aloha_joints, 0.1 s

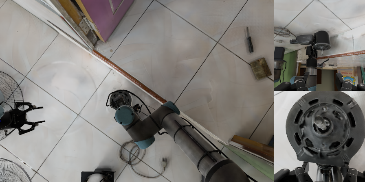R joints 128 -52 108 -146 -90 189, 375 161 87, 0 0 -100, 49 -87 0, 67. L joints 132 -63 102 -74 -143 151, 368 531 294, 17 -92 -34, 98 18 0, 56. Camera 412 106 1130, 8 1 -100, 1 -100 -1
[2.302, -1.096, 1.773, -1.287, -2.493, 2.639, 0.64, 2.240, -0.916, 1.882, -2.540, -1.568, 3.300, 0.77]

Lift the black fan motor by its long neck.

[2.302, -1.096, 1.773, -1.287, -2.493, 2.639, 0.65, 2.240, -0.913, 1.885, -2.544, -1.568, 3.300, 0.76]
